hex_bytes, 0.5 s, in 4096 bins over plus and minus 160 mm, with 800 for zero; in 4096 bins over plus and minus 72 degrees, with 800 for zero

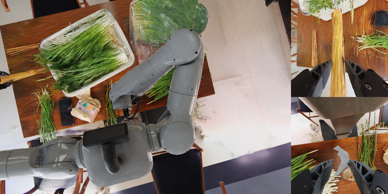R -95 929 -7, 0 99 -13, -99 -1 -11, 43. L -707 865 115, 16 95 26, 23 22 -95, 31. Camera 1019, 0 100 2, 100 0 0

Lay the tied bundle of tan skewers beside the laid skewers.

7C9821AE77FD8077E5FFF706904CD080A7F67E5FFF
